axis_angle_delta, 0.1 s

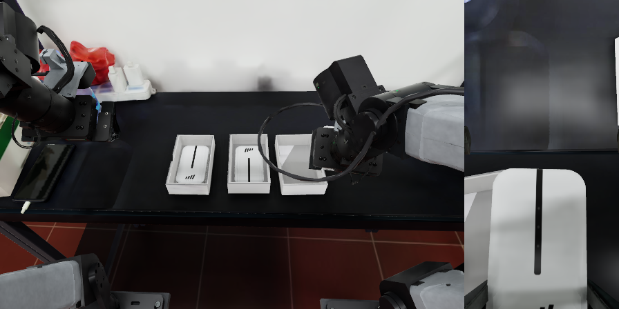R 261 -171 91, 50 -9 -86, -15 -99 2, 63. L 264 282 157, 48 1 -88, 0 -100 -1, 97. Camera -94 -8 519, 65 6 -76, 4 -100 -4

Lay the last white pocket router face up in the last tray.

right position: 2.3 2.3 1.0; rotation: 0.13 -0.24 0.96 10.4; gripper: 5.7
left position: 0.0 0.0 0.0; rotation: -0.66 0.74 -0.08 0.1; gripper: 9.8
